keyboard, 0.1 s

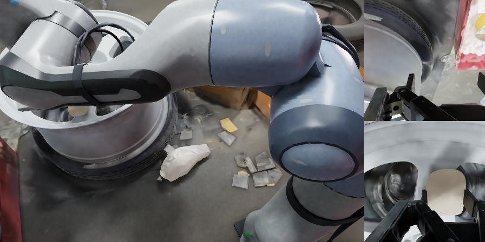R -287 505 391, -5 99 15, -97 -1 -24, 54. L -461 482 195, -19 87 45, -94 -2 -35, 88. Camera 884, 0 84 54, 100 0 0

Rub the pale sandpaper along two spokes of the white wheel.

R> f1 i1 x40
